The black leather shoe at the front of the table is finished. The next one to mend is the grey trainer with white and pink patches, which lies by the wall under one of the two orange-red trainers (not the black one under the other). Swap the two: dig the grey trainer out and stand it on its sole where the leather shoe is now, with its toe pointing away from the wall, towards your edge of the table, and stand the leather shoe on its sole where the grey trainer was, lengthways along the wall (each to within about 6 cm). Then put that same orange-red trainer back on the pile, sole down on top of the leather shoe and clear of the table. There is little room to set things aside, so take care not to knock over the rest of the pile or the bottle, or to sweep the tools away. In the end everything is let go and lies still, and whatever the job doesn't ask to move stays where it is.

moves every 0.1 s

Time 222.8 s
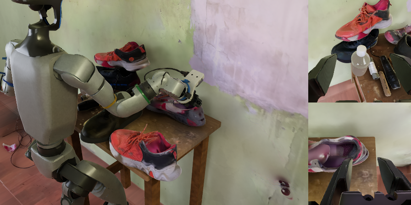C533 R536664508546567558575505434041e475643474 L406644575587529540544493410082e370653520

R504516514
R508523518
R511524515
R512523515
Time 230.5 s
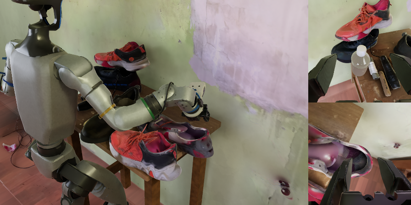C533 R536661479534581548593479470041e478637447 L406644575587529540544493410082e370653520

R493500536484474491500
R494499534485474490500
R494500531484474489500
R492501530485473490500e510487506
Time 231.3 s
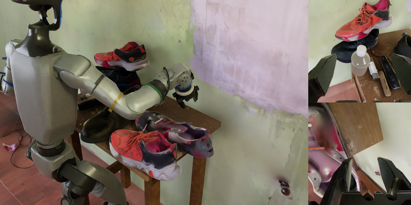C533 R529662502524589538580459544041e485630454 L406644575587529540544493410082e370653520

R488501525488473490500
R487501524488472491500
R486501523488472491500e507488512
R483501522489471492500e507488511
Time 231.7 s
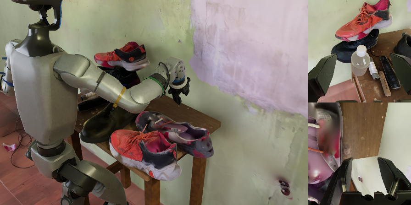C533 R524663511522592532553461575041e487628458 L406644575587529540544493410082e370653520

R481502521490471493500
R478502522492471495500
R479500521492471494500
R477500520492470494500
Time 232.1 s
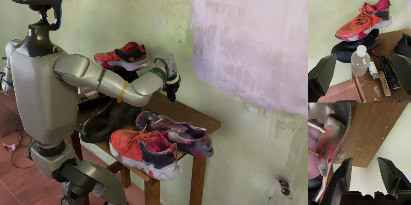C533 R516664518518594529519468593041e489625463 L406644575587529540544493410082e370653520

R475500518491470495500
R474500516491470496500
R473500515491470497500
R471500513491470497500
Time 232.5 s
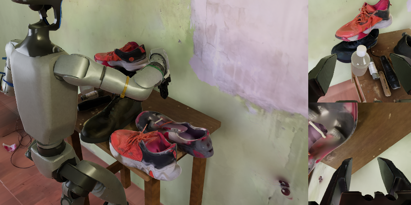C533 R506664523513596523481479596041e489623469 L406644575587529540544493410082e370653520

R469500512491470498500e501488518
R468501509490471498500e501487518
R465502508490471500500
R464504505489471500500
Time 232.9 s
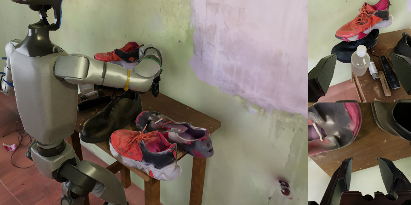C533 R496666525509599514446493584041e489619475 L406644575587529540544493410082e370653520

R463503505489471500500
R463503504488471500500
R463504503488471500500e492490526
R470503502491477500500e494488522
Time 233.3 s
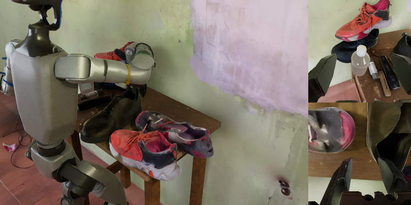C533 R484667526508600502420505560041e487619483 L406644575587529540544493410082e370653520

R477504500493484500500
R485503501496492501500
R491498504499497502500
R497495506
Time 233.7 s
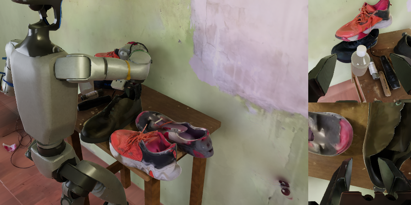C533 R479669524509600497414509550041e486617486 L406644575587529540544493410082e370653520

R498494507
R498495507
R498494507503501501500
R498495506
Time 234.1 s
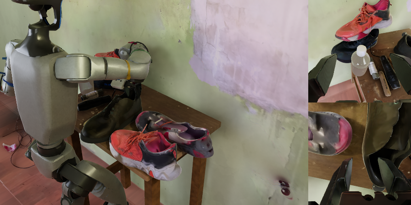C533 R479669525508600497414508550041e486617486 L406644575587529540544493410082e370653520

R499496504
R500498502
hold
hold
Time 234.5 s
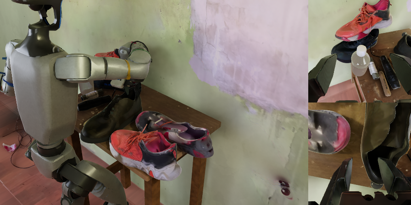C533 R479668526507600499414507550041e485617487 L406644575587529540544493410082e370653520

hold
R503508506
R507516511
R509524509
R509526503
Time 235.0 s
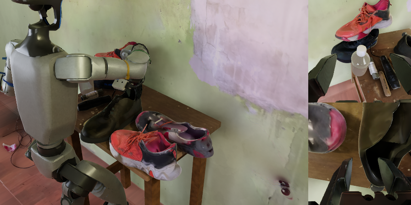C533 R480673529507600500414506551041e483619490 L406644575587529540544493410082e370653520

R507527499
R505528498
R505525497
R505521497
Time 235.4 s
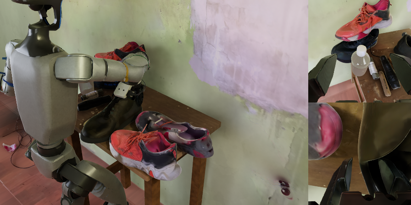C533 R481681530507600500414505551041e481622491 L406644575587529540544493410082e370653520

R504513497498499498460
R503508496498499499460
R502505495498499499472
R499504497499499500486
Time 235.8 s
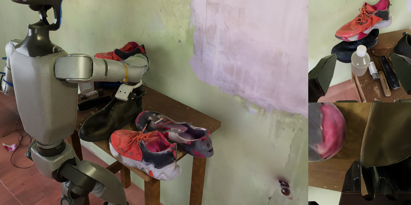C533 R482683529508600499414508551014e481622491 L406644575587529540544493410082e370653520

R498504498499500501486
R498504498499500501486
R498504498
R498503498
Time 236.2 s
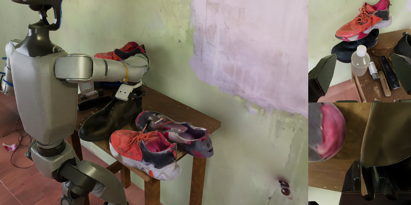C533 R482683529508600499414508551014e481622492 L406644575587529540544493410082e370653520

R498503498
R498503498
R498503498
R498503498
R498503498
R498503498
R499494500
R500486501
R500478501
R502473503
